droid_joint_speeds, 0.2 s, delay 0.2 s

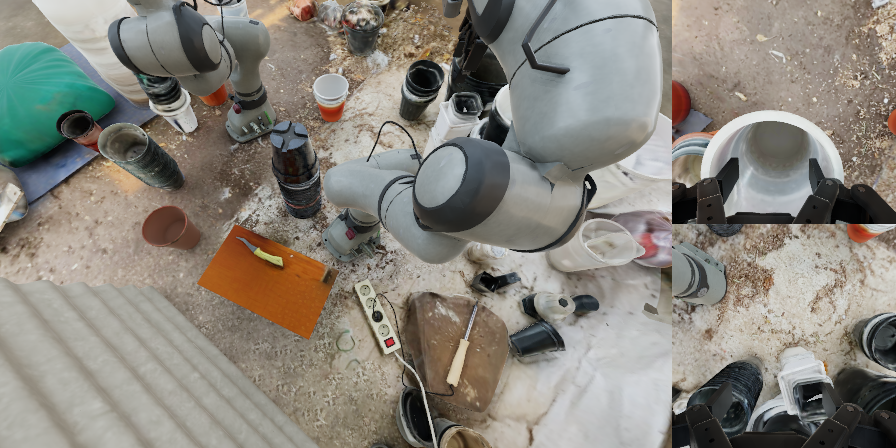R joints 67 -53 -33 -130 -26 82 -92, 325 -276 438, -1 -1 -100, 74 67 -1, 88. L joints 46 -76 4 -160 7 85 15, 99 492 357, 0 4 -100, 52 -85 -4, 71. Camera -281 -524 863, 23 28 -93, 76 -64 0

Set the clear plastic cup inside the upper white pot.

[0.00, 0.00, 0.00, 0.00, 0.00, 0.00, 0.00, 0.00, -0.35, 0.09, -0.66, -0.04, -0.67, 0.10, -0.58, 0.00]
